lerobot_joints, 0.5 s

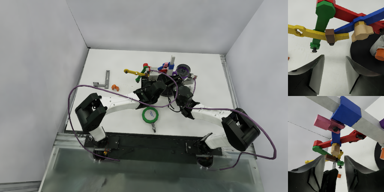R joints 42 82 34 47 24 59, 353 -52 217, 96 29 -2, 14 -51 -85, 38. L joints -57 94 61 0 -59 -26, 343 45 182, 95 12 -28, 12 -99 -4, 40. Camera -159 42 930, 47 3 -88, 6 -100 0
{"right_j1.pos": 41.7, "right_j2.pos": 82.0, "right_j3.pos": 33.8, "right_j4.pos": 46.6, "right_j5.pos": 23.9, "right_j6.pos": 59.0, "right_grip.pos": 40, "left_j1.pos": -56.7, "left_j2.pos": 94.5, "left_j3.pos": 61.1, "left_j4.pos": 0.3, "left_j5.pos": -58.8, "left_j6.pos": -26.4, "left_grip.pos": 42}

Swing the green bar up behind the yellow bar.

{"right_j1.pos": 41.7, "right_j2.pos": 82.0, "right_j3.pos": 33.7, "right_j4.pos": 46.4, "right_j5.pos": 24.1, "right_j6.pos": 59.1, "right_grip.pos": 41, "left_j1.pos": -57.4, "left_j2.pos": 92.3, "left_j3.pos": 61.6, "left_j4.pos": -1.8, "left_j5.pos": -61.8, "left_j6.pos": -29.3, "left_grip.pos": 42}
